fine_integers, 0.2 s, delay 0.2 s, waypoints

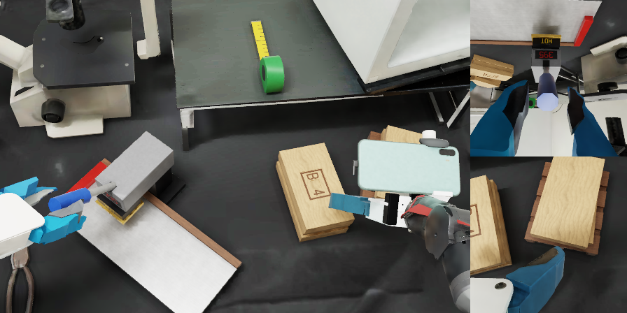R 355 -339 106, 57 -10 -82, -18 -98 0, 123. L 377 166 204, 54 -51 -67, 69 72 0, 40. Camera 3 5 918, 50 -12 -85, -15 -99 6
35546,-33933,10642,29322,-2728,9354,12345,37693,16650,20408,8715,21647,-3865,3997

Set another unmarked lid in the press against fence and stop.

36408,-41074,10860,28082,-6169,9172,12444,37685,16602,20457,8845,21713,-3842,4196
